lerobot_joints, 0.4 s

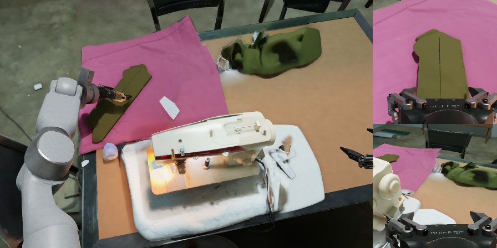R joints -142 49 112 121 53 -31 -49, 299 -479 302, 77 26 -58, 35 -94 3, 102. L joints -6 -73 107 -14 -108 15 46, 775 186 28, 44 -49 -75, -64 -76 13, 100. Camera 108 33 948, 45 -9 -89, -19 -98 0
{"right_j1.pos": -142.1, "right_j2.pos": 48.6, "right_j3.pos": 111.8, "right_j4.pos": 120.7, "right_j5.pos": 53.2, "right_j6.pos": -31.5, "right_j7.pos": -48.7, "right_grip.pos": 100, "left_j1.pos": -6.5, "left_j2.pos": -72.7, "left_j3.pos": 107.3, "left_j4.pos": -14.4, "left_j5.pos": -108.1, "left_j6.pos": 15.4, "left_j7.pos": 45.9, "left_grip.pos": 99}

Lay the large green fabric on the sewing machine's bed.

{"right_j1.pos": -142.1, "right_j2.pos": 48.6, "right_j3.pos": 111.8, "right_j4.pos": 120.7, "right_j5.pos": 53.2, "right_j6.pos": -31.5, "right_j7.pos": -48.7, "right_grip.pos": 100, "left_j1.pos": -6.6, "left_j2.pos": -72.3, "left_j3.pos": 106.7, "left_j4.pos": -16.7, "left_j5.pos": -107.8, "left_j6.pos": 14.8, "left_j7.pos": 44.1, "left_grip.pos": 100}
